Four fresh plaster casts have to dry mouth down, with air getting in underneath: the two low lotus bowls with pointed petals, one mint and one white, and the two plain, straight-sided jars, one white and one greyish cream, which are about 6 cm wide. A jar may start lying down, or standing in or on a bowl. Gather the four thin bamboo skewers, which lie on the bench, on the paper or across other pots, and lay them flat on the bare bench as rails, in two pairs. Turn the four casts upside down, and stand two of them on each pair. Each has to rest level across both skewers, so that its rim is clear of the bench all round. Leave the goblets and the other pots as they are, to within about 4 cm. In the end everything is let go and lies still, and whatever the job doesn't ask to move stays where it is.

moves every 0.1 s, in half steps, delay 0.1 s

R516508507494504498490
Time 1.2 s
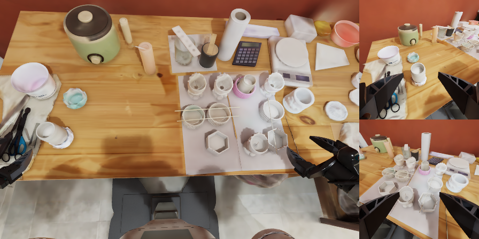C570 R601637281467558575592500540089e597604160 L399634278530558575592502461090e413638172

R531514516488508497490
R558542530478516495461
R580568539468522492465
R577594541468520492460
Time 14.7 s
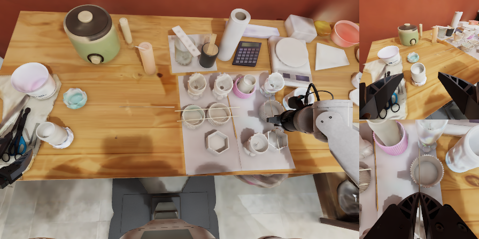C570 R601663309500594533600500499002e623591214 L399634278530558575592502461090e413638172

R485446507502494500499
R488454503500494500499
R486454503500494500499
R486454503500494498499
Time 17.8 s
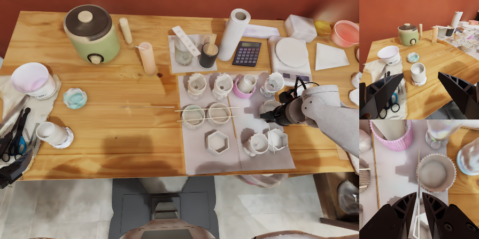C570 R599671311500598521600500502014e616568232 L399634278530558575592502461090e413638172

R498500500500500500486e485472515
hold
hold
hold
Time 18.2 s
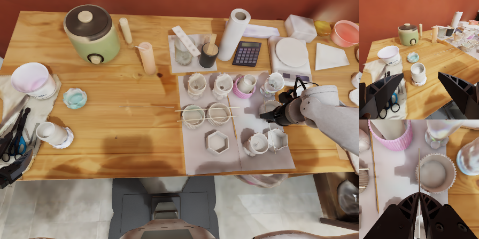C570 R599671311500598521600500502002e615565234 L399634278530558575592502461090e413638172

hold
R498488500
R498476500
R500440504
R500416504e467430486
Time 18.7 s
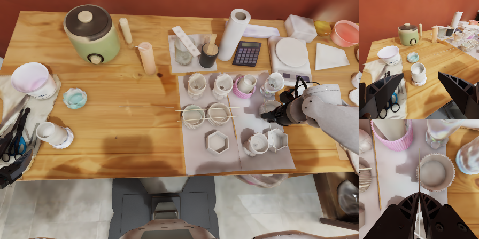C570 R599666310499598520600500502000e613561233 L399634278530558575592502461090e413638172

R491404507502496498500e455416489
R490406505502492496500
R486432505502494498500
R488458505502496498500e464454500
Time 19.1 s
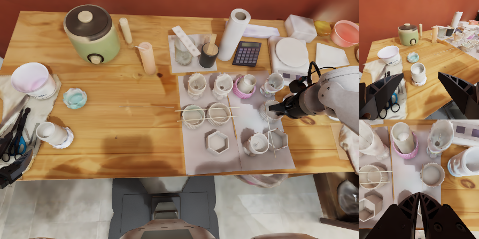C570 R596649311499598520600500505000e607550230 L399634278530558575592502461090e413638172

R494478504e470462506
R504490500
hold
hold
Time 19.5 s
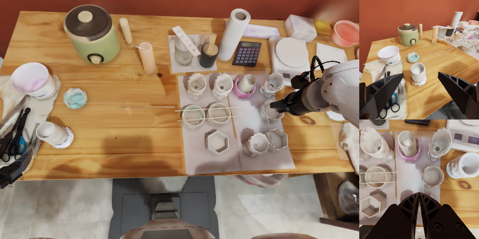C570 R595646311499598521600500507000e604546231 L399634278530558575592502461090e413638172

hold
R508516497498502500514
R515534493496504500509
R519570489496506500511e494508536
R519598489496508500505e497518548
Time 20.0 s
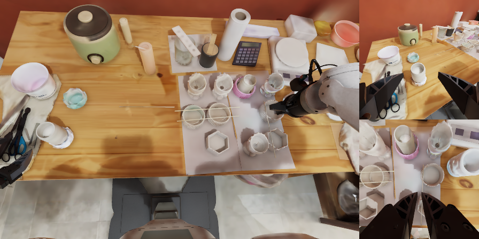C570 R597653311499598521600500504011e605548233 L399634278530558575592502461090e413638172

R517584485494506500500
R511556491
R506526498
R502508500e495500510
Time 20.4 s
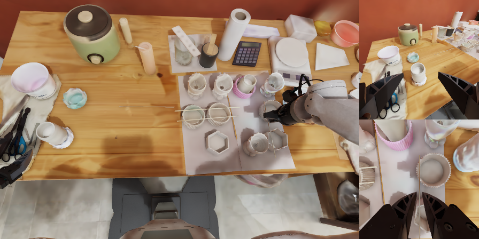C570 R599666309499598518600500502014e605551239 L399634278530558575592502461090e413638172

Re493496508
hold
hold
hold
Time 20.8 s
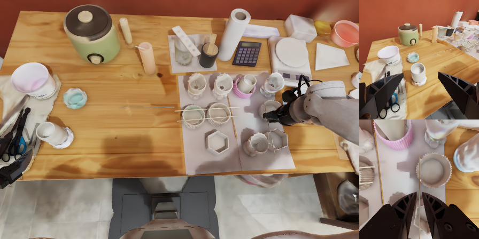C570 R599666309499598518600500502014e605551240 L399634278530558575592502461090e413638172

R500510500
R500520500
R500524500
R500524502498500500500
R500518502
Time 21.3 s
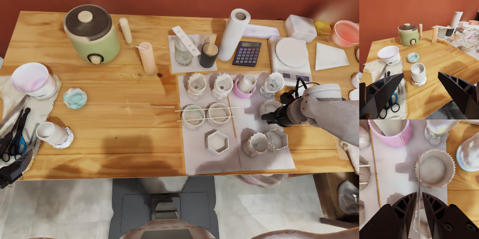C570 R599671309499599517600500502014e605553241 L399634278530558575592502461090e413638172

R500512502
R500506502500500500486
R500502502500498498486
hold
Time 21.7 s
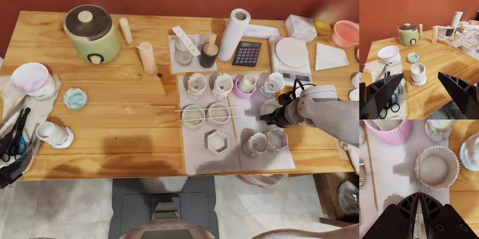C570 R599672309500599517600500502003e605554243 L399634278530558575592502461090e413638172

hold
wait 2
R500486500
R500474500
R500448502
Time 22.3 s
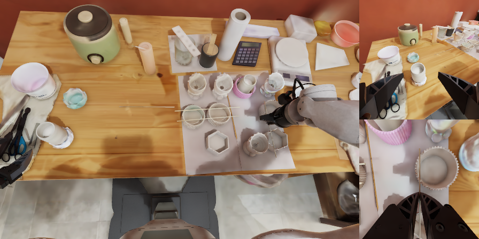C570 R599670309500599517600499503003e604552241 L399634278530558575592502461090e413638172

R500432502
R487410507502496500498
R476396506502492500498
R475418508504492500498e459448479
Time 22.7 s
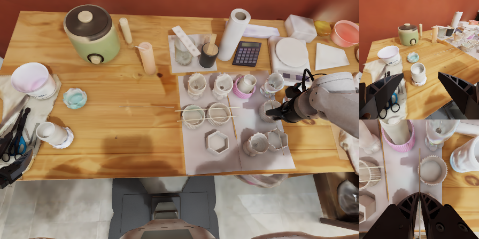C570 R597654309500599516600499505003e601545237 L399634278530558575592502461090e413638172

R482448507504494500498e458458493
R496476498
R500490500
hold
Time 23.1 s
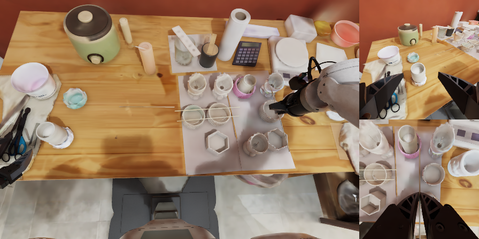C570 R595647310499598517600499508003e596539235 L399634278530558575592502461090e413638172

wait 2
R482498501500494502498
R466498504500488502498
R427498509500474500498e468484522
R397502509500464500498e454478533
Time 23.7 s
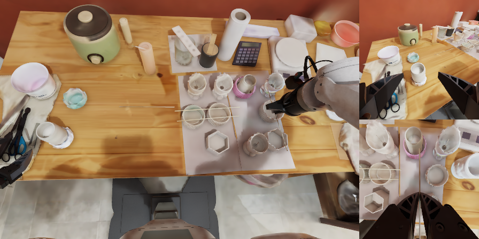C570 R587647311496598518598501517003e593538236 L399634278530558575592502461090e413638172

R379502510498456498498
R375502510498454498498
R369502511500454500498
R369502513500454500498e439490546
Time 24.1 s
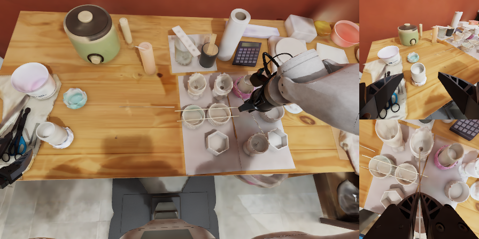C570 R561647313492598516588500547003e584536244 L399634278530558575592502461090e413638172

R369502513500452500498e429492549
R371502513500452498498
R371502513500454500498
R369502515500454500498
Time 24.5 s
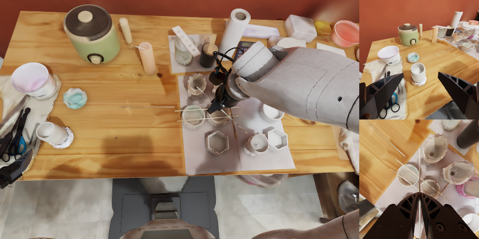C570 R535647316487599512567500574003e571535253 L399634278530558575592502461090e413638172

R369502515500454500498
R367500513500454502498
R369500513500454502498e411518536
R369502515500454500498e404522532
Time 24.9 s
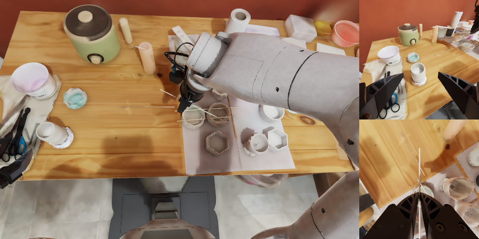C570 R508646318483598506539501592003e556539262 L399634278530558575592502461090e413638172

R371508515502454498498
R369512515502456500498
R381542512500460502498
R395570511500464502498
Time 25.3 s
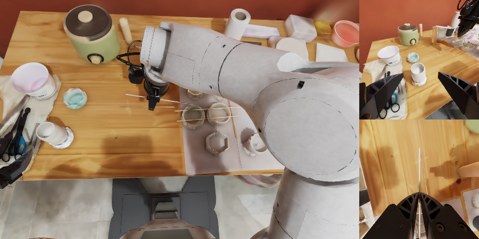C570 R482650322482598502507500600003e539548269 L399634278530558575592502461090e413638172

R442604502500480500498
R476622500500494500498
R498612496
R500590498
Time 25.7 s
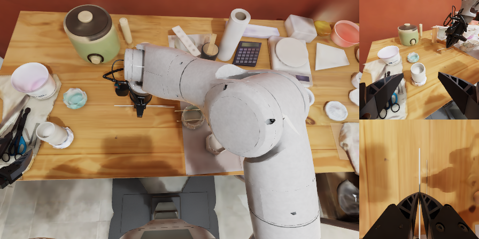C570 R474672322482598500498500600003e530561276 L399634278530558575592502461090e413638172

R500556500
R500532500
R500512502e509516509
R500506502e511510509
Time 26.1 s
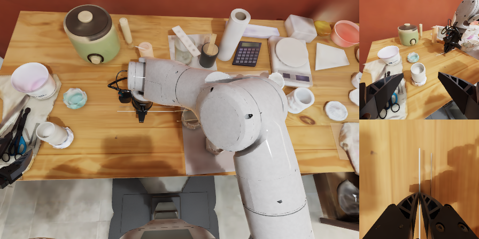C570 R475680322483599500498500600003e529568278 L399634278530558575592502461090e413638172

hold
hold
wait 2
R500504498
R500506496
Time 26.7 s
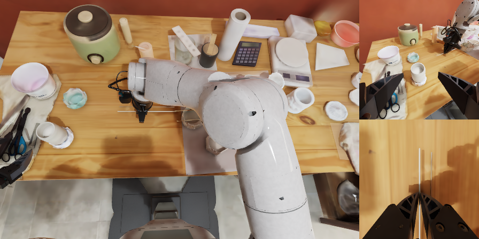C570 R474680322482598500498500600003e530569279 L399634278530558575592502461090e413638172

R500504496500500500514
R500502496500500500511
R500502496498500500507
R500502494
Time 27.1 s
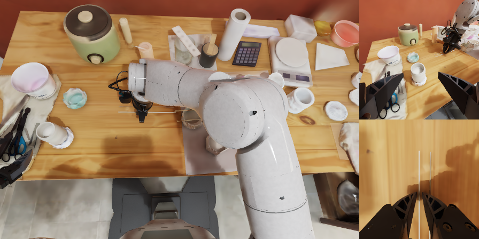C570 R474680322482598500498500600013e530569279 L399634278530558575592502461090e413638172

R500502496
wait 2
R502486498
R504468498
R536436500
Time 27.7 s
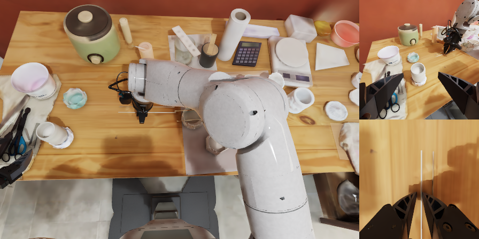C570 R475679320483599498498501600013e533565278 L399634278530558575592502461090e413638172

R566414502504498502500
R596422500
R615438494502496502500
R629460493
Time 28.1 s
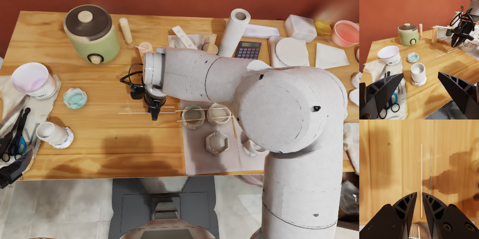C570 R492665319482598499495500600013e545553274 L399634278530558575592502461090e413638172

R631472493500498502500
R631482491
R631486493500498502500
R631492491502496502500
